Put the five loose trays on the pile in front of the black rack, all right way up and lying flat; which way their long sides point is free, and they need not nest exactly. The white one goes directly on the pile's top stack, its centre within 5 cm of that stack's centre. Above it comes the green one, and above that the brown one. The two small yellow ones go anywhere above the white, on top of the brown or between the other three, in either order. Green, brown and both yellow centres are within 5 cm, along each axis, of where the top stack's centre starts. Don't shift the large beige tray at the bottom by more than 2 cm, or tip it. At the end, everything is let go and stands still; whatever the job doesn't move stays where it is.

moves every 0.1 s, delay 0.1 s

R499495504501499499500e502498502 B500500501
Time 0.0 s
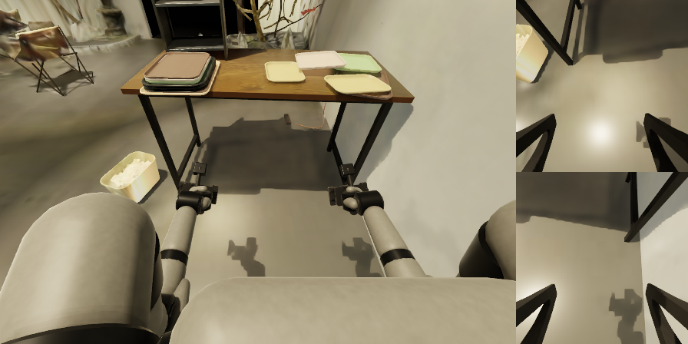C544 R584660384512569572598481501089e573603269 L444659387487567573598519499089e453604270

R493479516504494498500e507494507
R487460530508489495500e515487514
R481438543511483492500e524478521
R475420550514478490500e530470527
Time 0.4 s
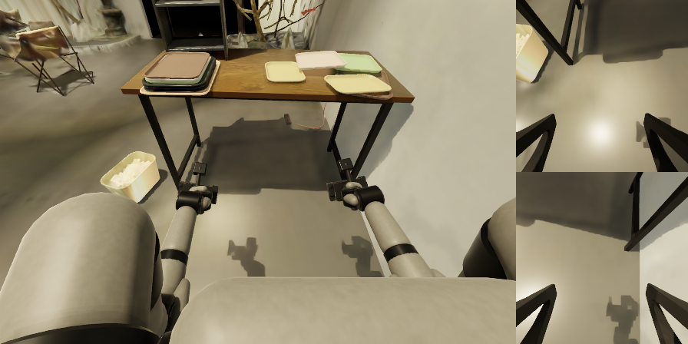C544 R581653390508565576597476510089e577600271 L444659387487567573598519499089e453604270

R473410548515475487500e535461528
R471409539514473484500e538452528
R471409528512472482500e539442525
R477413517510473479500e539433521
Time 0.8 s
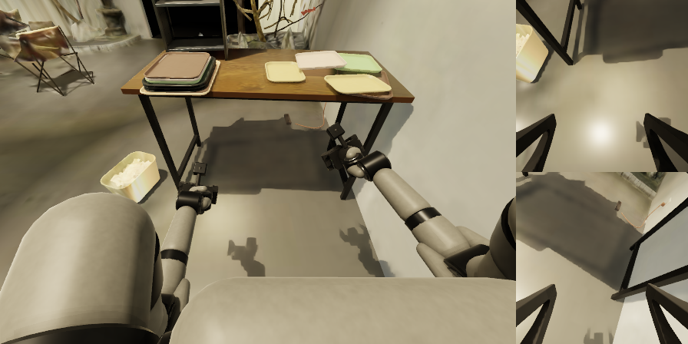C544 R569620407489550586582455537089e590584281 L444659387487567573598519499089e453604270

R485419506508474477500e536426514
R496428496504477476500e533421505
R510436486502481476500e529418495
R522442479500484476500e524418485
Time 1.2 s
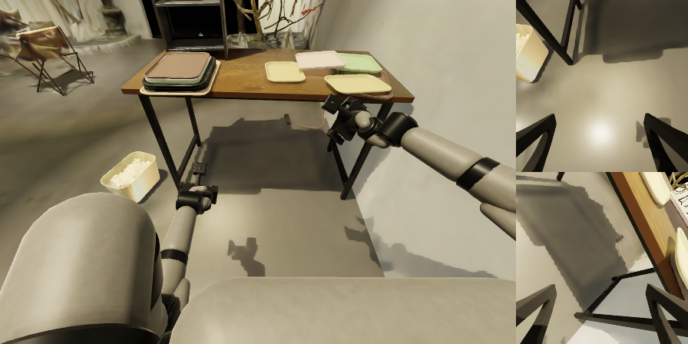C544 R563592407474550582547432557089e604556285 L444659387487567573598519499089e453604270

R533448472498488477500e518421475
R542451468497493479500e513427466
R546455464497496482500e508436460
R546459462497498486500e504446457
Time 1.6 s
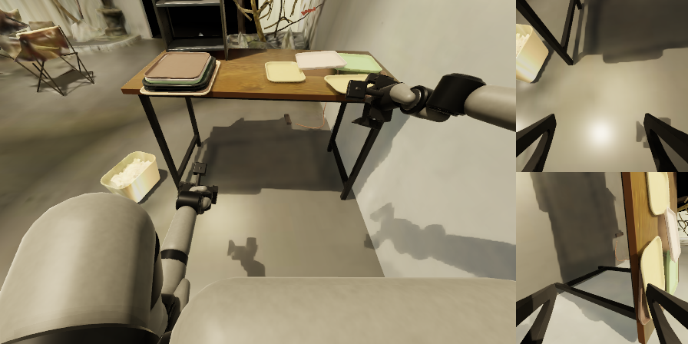C544 R576574395478562575515426566089e610527275 L444659387487567573598519499089e453604270

R544465462496501489500e501456456
R537470464497502491500e499466460
R528475469498502494500e498475465
R519483476498501497500e497483474
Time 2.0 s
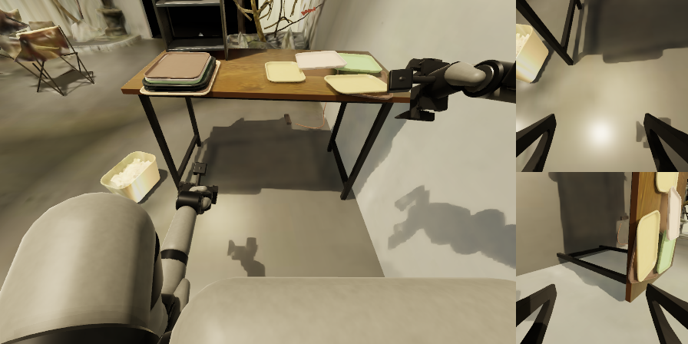C544 R592562380488569572505428570089e611511260 L444659387487567573598519499089e453604270

R511490485e498491484
R503495494e499496493
R500498498
R497501499
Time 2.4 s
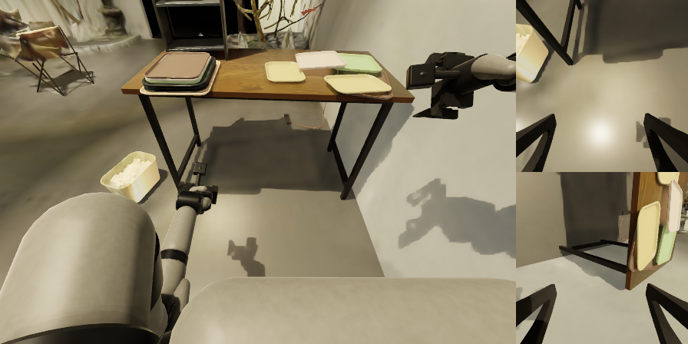C544 R597559375490570571504429570089e610507253 L444659387487567573598519499089e453604270

R497501499
R497502499
R497502498
R498500499
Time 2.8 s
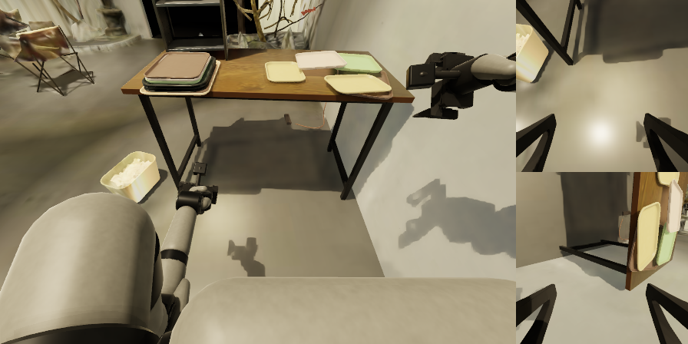C544 R597559375490570571504429570089e610507253 L444659387487567573598519499089e453604270

hold
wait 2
B505501501
B510502501
B515503501
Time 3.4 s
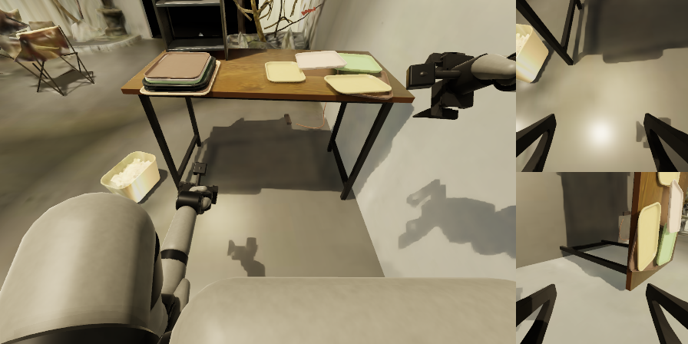C544 R596559375490570571504429571089e610507254 L444659387487567573598519499089e453604271

B518504501
B519504501
B519505501
B519505501
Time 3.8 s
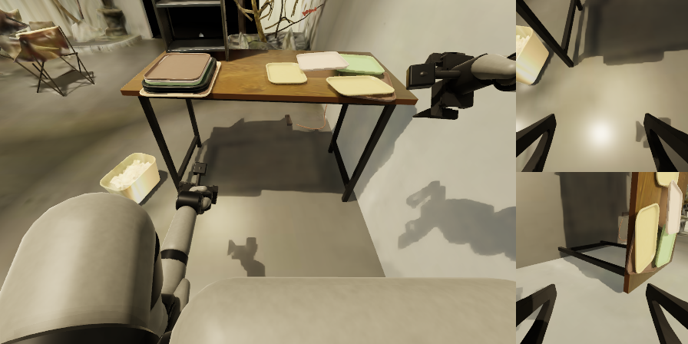C545 R598559375488570570503429571089e614507253 L445659384486567573598519501089e457605268

B519505502
B519505501
B518504501
B518504501
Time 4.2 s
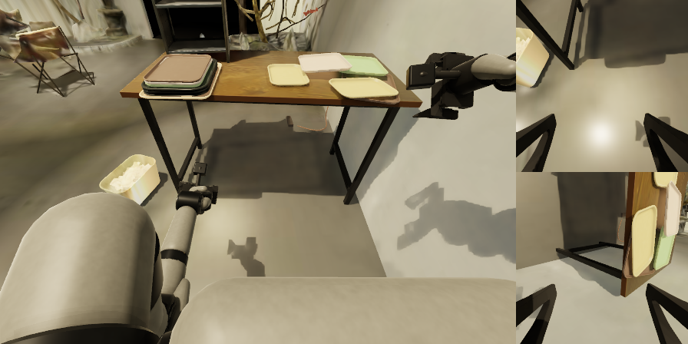C545 R598558375488570570502429571089e614506254 L445658383485567573598519502089e457603267

B518504501
B518505501
B519505501
B519505501
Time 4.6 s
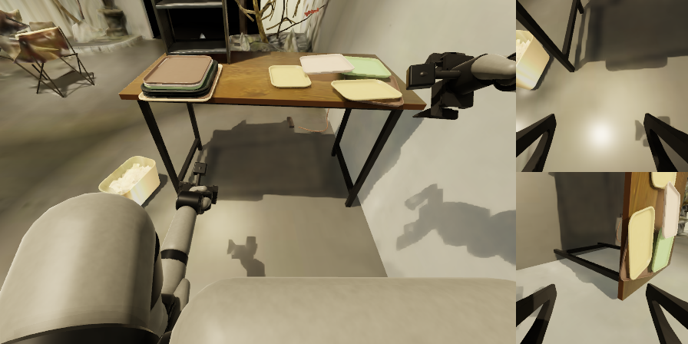C546 R595557374488570570502429571089e613505252 L443658381485567573598519502089e455603265

B519505502
B519504502
B519504501
B519504501
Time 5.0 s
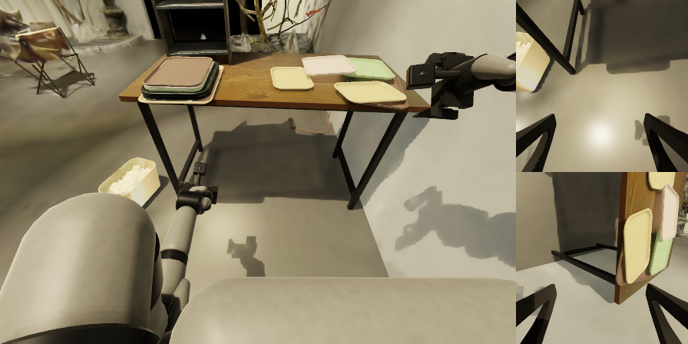C546 R595561373488570570502429571089e612509251 L442661381486567573598519502089e454607265

B519505501
B518505501
B518505501
B518505501
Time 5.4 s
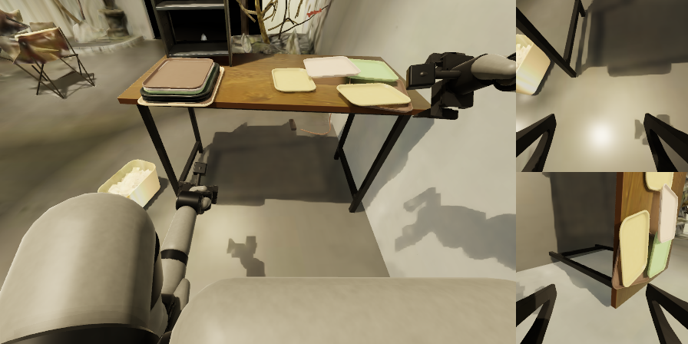C545 R596560372488570570503429571089e612508251 L444660381486567573598519501089e455606265

B519505501
B519505501
B519504501
B519504502
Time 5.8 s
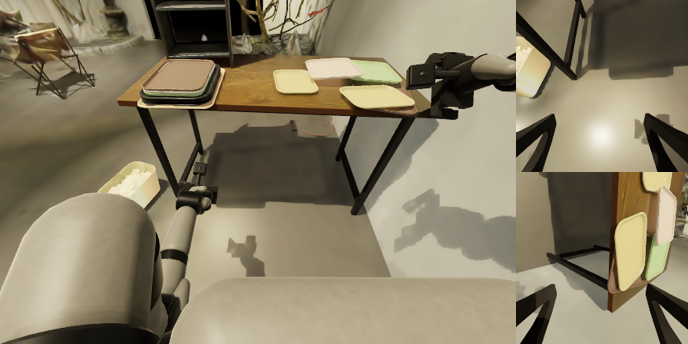C546 R597560374488570570502429571089e614508252 L445660382486567573598519501089e457605266

B519504501
B519505501
B519505501
B519505501
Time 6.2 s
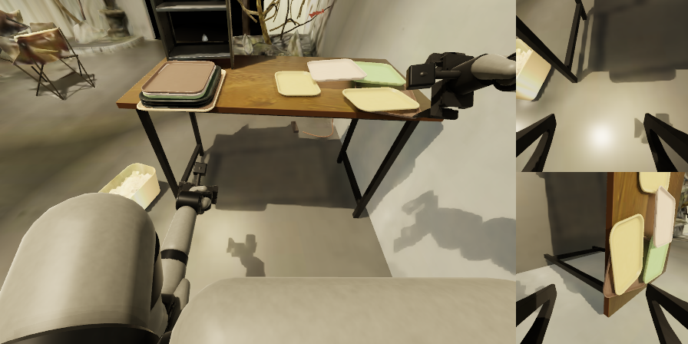C545 R593556372488570570502429571089e609504251 L440657381486567573598519501089e452602265

B518505502
B518504502
B518504501
B519504501
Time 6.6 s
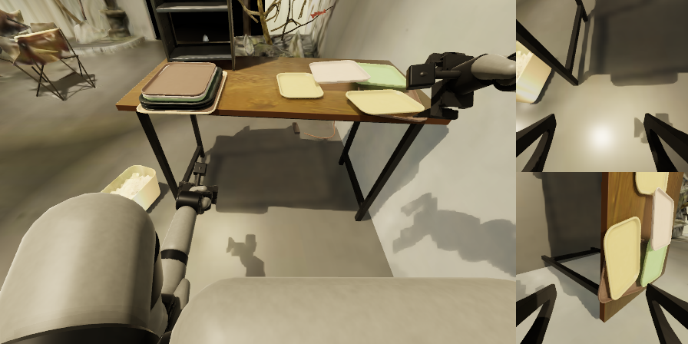C546 R598558371488570570503429571089e614506250 L445658381486567573598519501089e457604265

B519505501
B519505501
B519505501
B519505501
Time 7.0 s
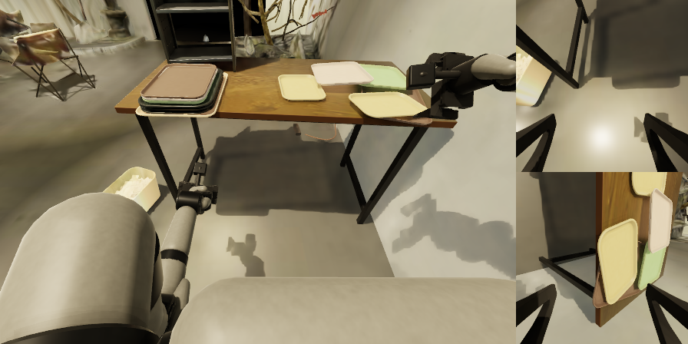C546 R596559374488570570502429571089e612507252 L443660382486567573598519501089e455605266

B519504501
B518504502
B518504501
B518505501
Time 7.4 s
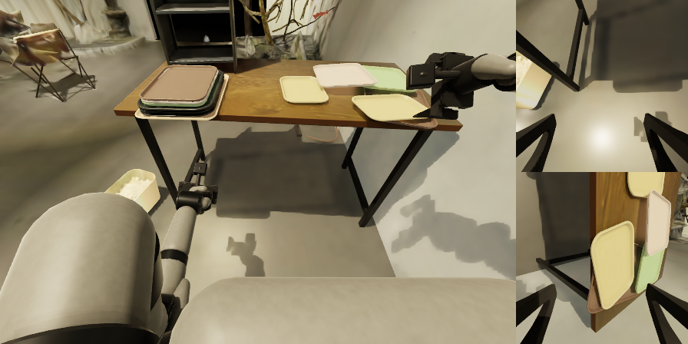C545 R600563374489570570503429571089e615511252 L447663384486567573598519500089e458609267

B519505501
B519505501
B519505502
B519505501
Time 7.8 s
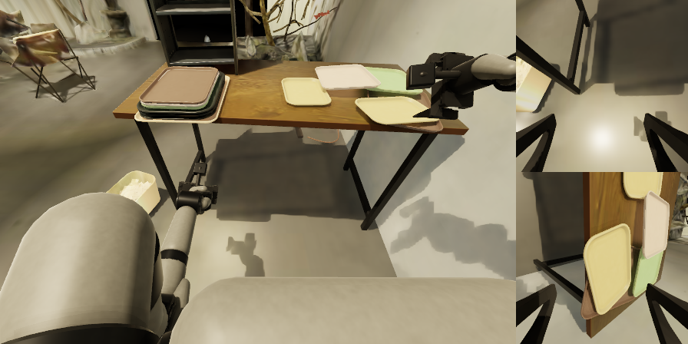C546 R598565372488570570502429571089e615513250 L446666380486567573598519502089e458611264

B519504501
B519504501
B519504501
B519505502
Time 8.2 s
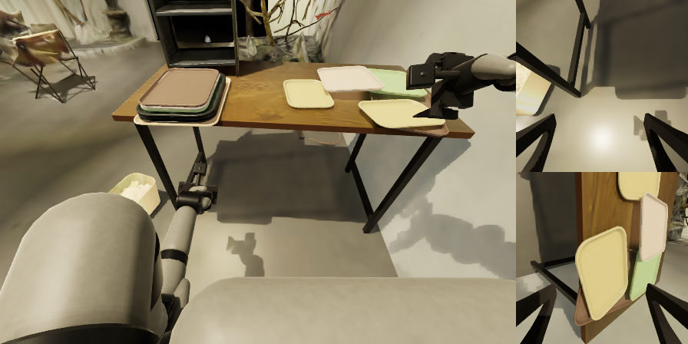C546 R595562372488570570503429571089e610510251 L442662381486567573598519501089e453608265

B518505502
B518505501
B518505501
B519504501
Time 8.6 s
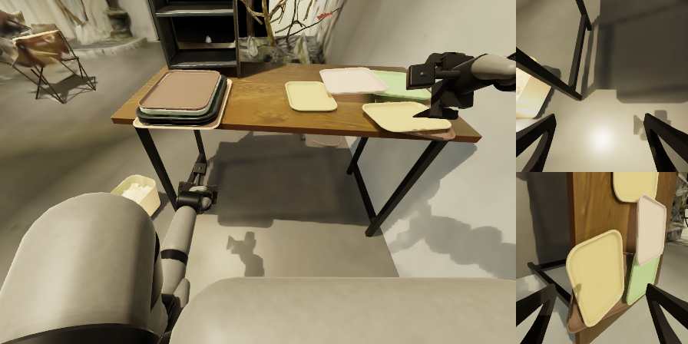C546 R598561373489570570503429571089e614509252 L446661383486567573598519501089e457607267

B519504501
B519504501
B519505501
B519505501
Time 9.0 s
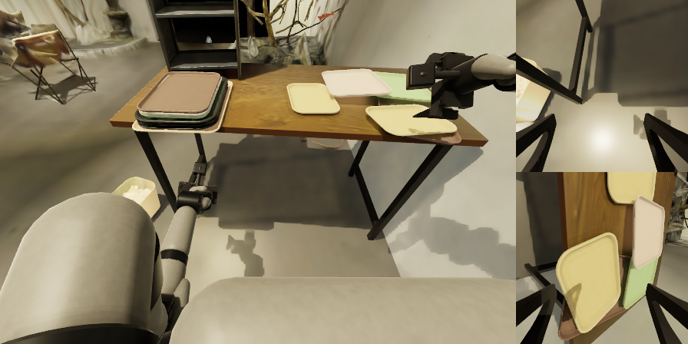C546 R598561371489570570503429571089e613509250 L445661381486567573598519500089e456606265

B519505501
B519505501
B518505502
B518504502
